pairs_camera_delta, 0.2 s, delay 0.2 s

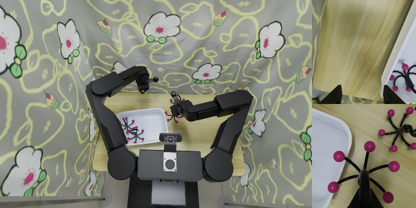R 124 35 1098, -18 12 98, 89 -41 21, 6. L -97 -95 1191, -13 53 84, 30 83 -47, 44. Camera 1209, -1 -47 -89

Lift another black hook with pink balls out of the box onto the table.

R: position x=+37 y=+27 z=+43 rotation rx=-0.9 ry=+1.4 rz=+1.3 grip=-6 | L: position x=+0 y=+0 z=+0 grip=+1
